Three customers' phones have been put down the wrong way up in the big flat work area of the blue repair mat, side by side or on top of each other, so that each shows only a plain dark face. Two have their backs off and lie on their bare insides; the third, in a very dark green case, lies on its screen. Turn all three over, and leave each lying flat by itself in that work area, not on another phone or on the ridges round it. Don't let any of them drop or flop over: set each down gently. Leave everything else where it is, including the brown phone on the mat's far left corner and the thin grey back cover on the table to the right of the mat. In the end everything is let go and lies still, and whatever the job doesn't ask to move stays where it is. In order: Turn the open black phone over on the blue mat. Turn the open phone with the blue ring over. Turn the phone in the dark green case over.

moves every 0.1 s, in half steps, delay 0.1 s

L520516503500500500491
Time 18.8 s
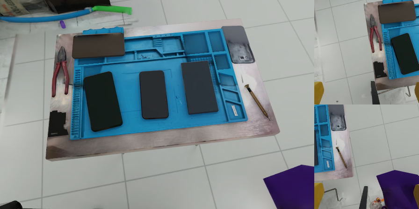C566 R596563302499588547600503498094 L419564305501589546600502496094

L541532509500500500491
L577554516500496500500
L598566518502490501500
L610576516500484500500
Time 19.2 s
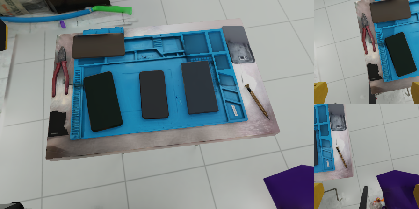C566 R596563302499588547600503498094 L429572308503590545600501491086

L605580516500478500500
L604580520502476501500
L603588526499476502500
L603592526497476501500
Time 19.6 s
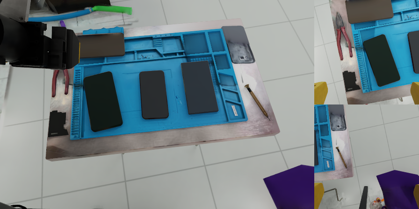C566 R596563302499588547600503498094 L450586311502589545600501493086

L603592526499476502500
L606588525501476503500
L606588525501478503500
L605590527501478503500
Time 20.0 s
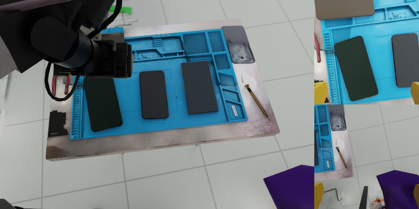C566 R596563302499588547600503498094 L470602314499591542600502499086

L608584532504480500500
L596582534508482497500
L583582534510484495500
L548570525508488497500
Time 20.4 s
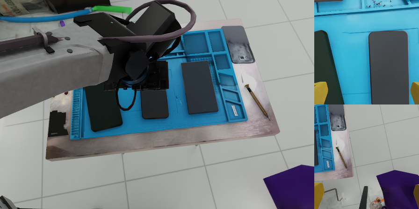C566 R596563302499588547600503498094 L487621317495592539600504505086

L526556521507492498500
L510524514509494499500
L500514504506496502500
L497510501
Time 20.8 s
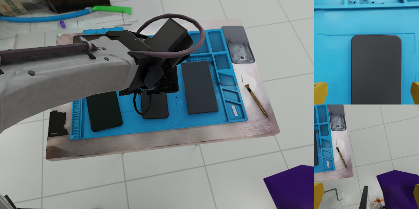C566 R596563301499588547600503498094 L491630319495591541600501509086

L501506503
L501506503
L502506501
L502506501
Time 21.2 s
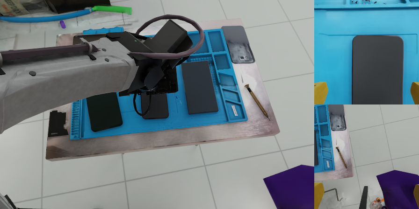C566 R596563301499588547600503498094 L491630320495590542600501510086

L500504500
hold
hold
hold
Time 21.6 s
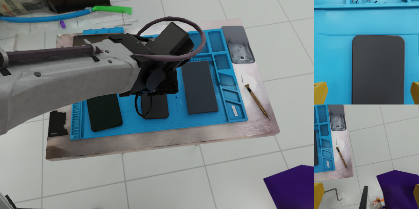C566 R596563301499588547600503498094 L491631320494590543600503510086

hold
L509506499500502500500
L518514498
L517522500
L513522505
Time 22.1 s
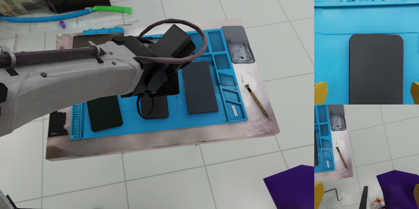C566 R596563301499588547600503498094 L492632319493590543600503509086

L509518510
L507518509
L505514508
L504510506
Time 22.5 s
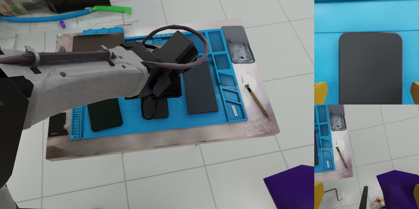C566 R596563301499588547600503498094 L494637320494590543600503509086

L504508506
L504506506
L502506505
L502506505
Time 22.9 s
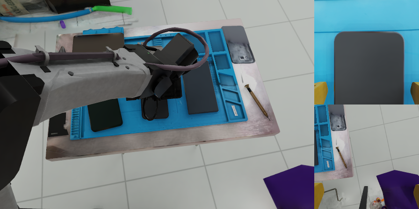C566 R596563301499588547600503498094 L494638320494590543600503509086

L502504505
L500502504
hold
hold
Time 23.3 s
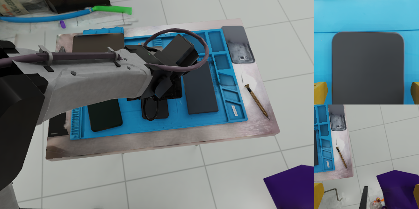C566 R596563301499588547600503498094 L494639321494590543600503509085

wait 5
L501500503500502500460
L501500503500502500460
L500500500498502499460
L500500500498502499460
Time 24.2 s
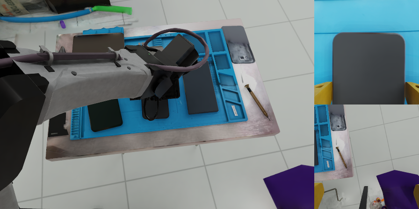C566 R596563301499588547600503498094 L495639321494590543600502509072

L503500499498502499460
R475512503500500504500 L503488497
R449524504499500508500 L503476499
R408542506499498532500 L504452500499502491490
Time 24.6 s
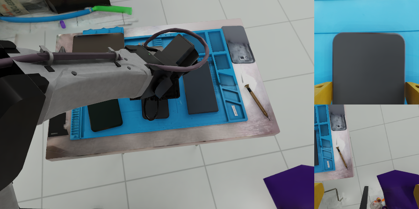C566 R595565302498589546600504498094 L494639321494590543600503509072

R383546505500498551500 L509430504501502479490
R364548504497498570500 L513420505506500455490
R351546504496496580500 L514412508510500435490
R346546500493496585500 L507416503509500424490
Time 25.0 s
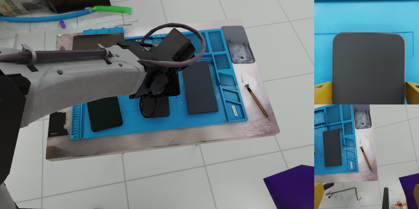C566 R578575305477586545597525501094 L495635321503590543599492508072

R344542494492496589500 L505432491505502425490
R343540490489494590500 L508442484501502423490
R345538486485492591500 L513442482499504423490
R347540481481490591500 L513436482498506420490
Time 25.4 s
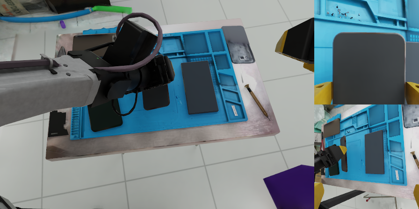C566 R555585310443568547578562505094 L495627324534579551590456508072

R351542476477488590500 L513434482499506418490
R356548473469488587500 L512432479499508418490
R361562471462486584500 L511434476496508419490
R367578473453484579500 L508436478496510419490
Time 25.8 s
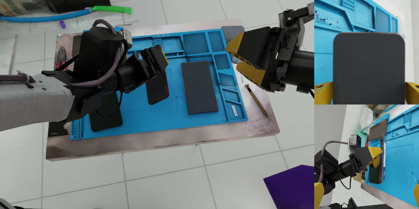C566 R531590312416530545541589518094 L496621326561556555565424505072

R370588476448484575500 L506438479496510421490
R391584482447488550500 L501458479490512424490
R414578491449494528500 L498478476485514428490
R454534504469502514500 L495482479481514442490
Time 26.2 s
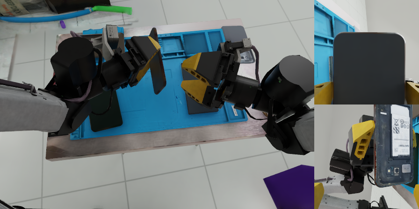C566 R509603309405502532505600508094 L497609328579519559527404494072

R475500514489504511500 L494480483479512454490
R490482515499504508500 L496478483483510470490
R491484512502502505500 L497484484487510482490
R490486509 L499488485493508491490
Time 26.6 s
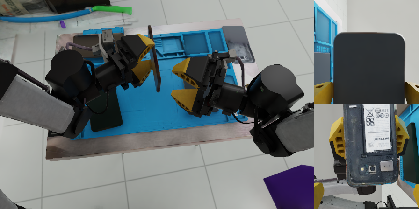C566 R506606309406502533501600497094 L496607328583504556505400501072

R490486509 L499488487498506495490
R492490505 L499486487500506496490
R495496502 L498486489501506496490
L497486490501504496490
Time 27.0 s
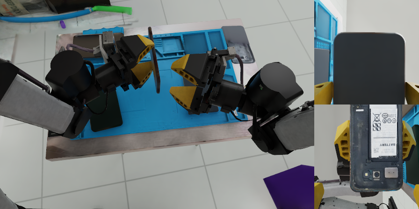C566 R505605310406500533500600499094 L496607327584505555504400503072

L498486493
L500488496
L501486498
L500484500
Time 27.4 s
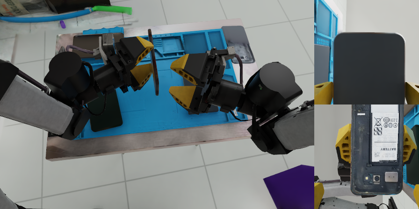C566 R505605310406500533500600499094 L496608326584505553503400504072

L500486500
L500492500
hold
hold
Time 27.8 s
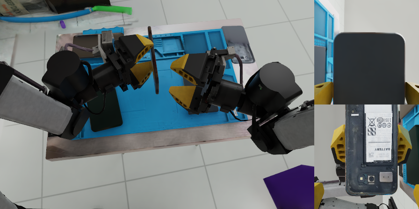C566 R505605310406500533500600499094 L496606326585503553502400502072

hold
R492506503
R486512510
R478512517
R476506523
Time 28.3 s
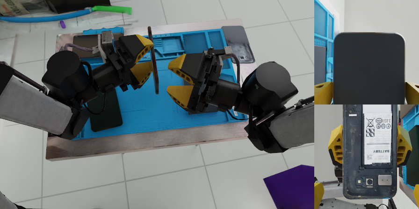C566 R503606311405500533499600499094 L496606326585503553502400502072

R475500527
R475502527
R481506523
R487508518
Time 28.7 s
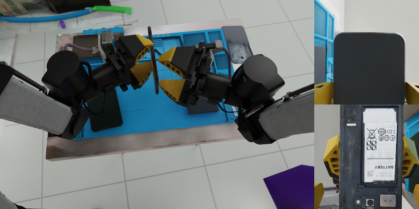C566 R498605315405499533499600500094 L496606326585503553502400502072

R491506514
R491506514
R489504511
R489504511
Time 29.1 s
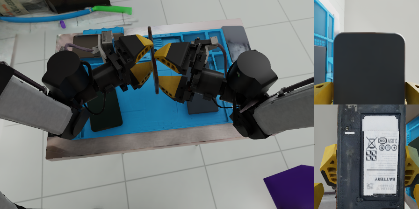C566 R496605317406499533499600500094 L496606326585503553502400502072

R495506509
R498506506
R501508503
R501506503
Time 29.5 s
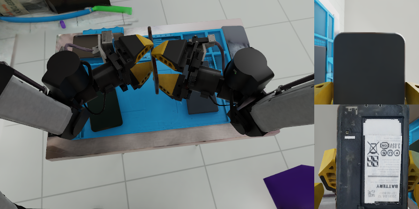C566 R495605318406499533499600500094 L496606326585503553502400502072

R501506503
R501506503
R502504501
hold
hold
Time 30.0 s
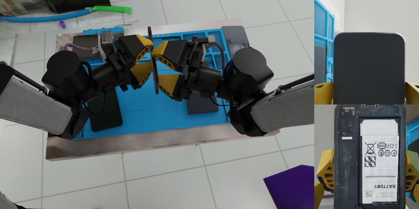C566 R495606319406500533499600499094 L496606326585503553502400502072

R500502500498502499464
R500502500500502500464
R500500500500502500483
R500500500500502500488
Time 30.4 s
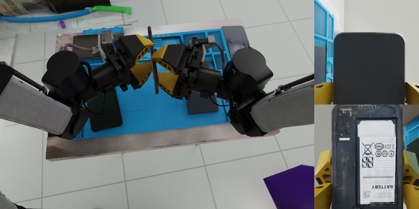C566 R495606319406500533500600499071 L496606326585503553502400502072

R500500500500502500488
R500500500500502500488
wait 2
L500500500500500500523
L500500500500500500523
L500500500500500500519
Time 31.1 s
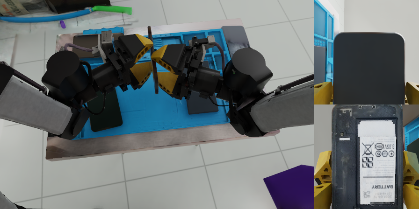C566 R495606319406500534500600499071 L496606326584503553502400502083

R501500496
R502500494
R502500494
R521502495500496494490 L494500500
R541502498502496488490 L487500499
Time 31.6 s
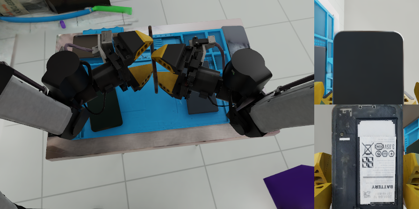C566 R495607319406501535500600498071 L496606326584503553502400502093

R539504493506496466490 L478500496
R534502496513498447490 L468496501
R514486492529496440490 L443498493
R497464501544492440490 L425502484
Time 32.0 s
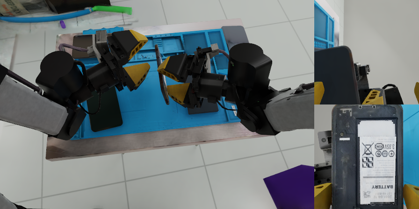C566 R501618315410530531526595484071 L492605326584502555502400501093

R481456512549490439490 L418502480
R474456518549490437490 L427500477497508501500
R478462524546490436490 L462502477497512501500
R484468530542494435490 L488502481498512499500
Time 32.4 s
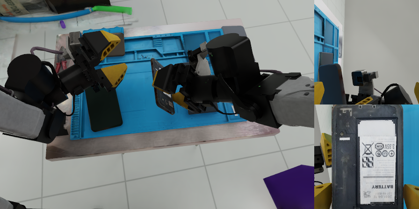C566 R501622311426561527562578493071 L478604326582502557502400501093

R487470534540494434490 L502508484497510501500
R488480536538496433490 L502510488496506500500
R493500536532496431490 L499510491496504500500
R498514533528498427490 L498510493
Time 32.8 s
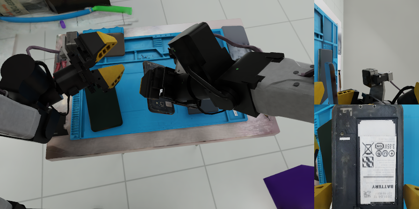C566 R499622310451582530587550505071 L478604324584502554502400500093

R502516535526500426490 L498508495
R499510536528500427490 L499506497
R496520539525502450490 L500506500
R496536539524502471490 L500504500
